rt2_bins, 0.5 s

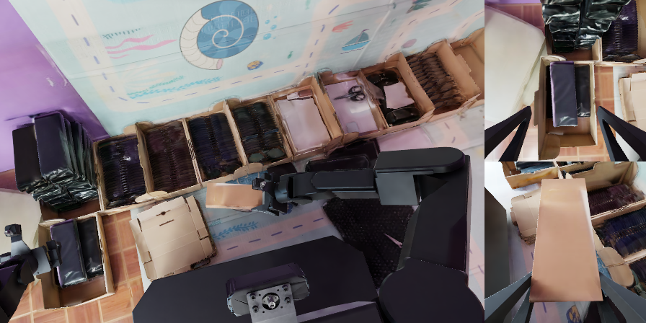R 350 -72 193, 20 69 -69, 96 -29 -1, 66. L 338 526 219, 50 1 -87, 4 -100 1, 86. Camera 96 30 1182, 35 -9 -93, -24 -97 0

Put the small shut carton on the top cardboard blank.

0 110 184 117 129 129 159 114 128 128 128 128 128 128 35
